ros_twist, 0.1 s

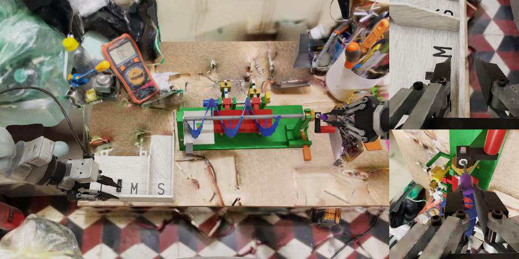R 463 -242 175, 43 52 -74, -85 -3 -52, 12. L 321 237 61, -5 -65 -76, -100 1 6, 26. Camera 103 46 844, 44 1 -90, 1 -100 -1

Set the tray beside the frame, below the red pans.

right_twist: {linear: {x: 0.003, y: 0.007, z: -0.007}, angular: {x: 0.03, y: 0.01, z: -0.02}}
right_gripper: {position: 0.000}
left_twist: {linear: {x: 0.000, y: 0.000, z: 0.000}, angular: {x: 0.00, y: 0.00, z: 0.00}}
left_gripper: {position: 0.025}
